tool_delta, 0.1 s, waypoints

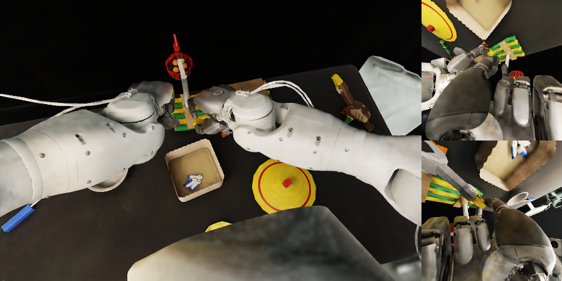R -38 681 365, -32 95 2, 18 8 -98, 13, tips -50 -80 196, -48 -102 197, -28 -75 100, -8 -78 94, 10 -86 82. L -90 622 354, 16 98 10, -32 -4 95, 14, tips -44 84 192, -43 105 192, -26 77 97, -6 80 93, 13 86 84. Camera 788, 0 91 42, 100 0 0

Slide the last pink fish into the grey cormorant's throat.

R500500500500499500487t500500500i500501500r500500500 L500500500500500500503t500500500i500500500l500500500
